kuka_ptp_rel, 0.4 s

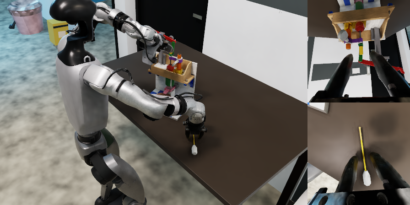R joints -44 -60 56 31 28 28 49, 299 -282 20, 20 17 -97, 76 -65 4, 29. L joints -140 14 -114 12 -4 10 -73, 345 -28 290, 75 24 -62, -31 95 -1, 40. Camera -293 -829 783, 47 65 -60, 81 -58 0

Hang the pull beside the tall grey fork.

R: PTP_REL {A1 0.13, A2 0.11, A3 0.05, A4 0.20, A5 -0.03, A6 -0.20, A7 -0.11}
R: GRIP(28.2)
L: GRIP(40.8)
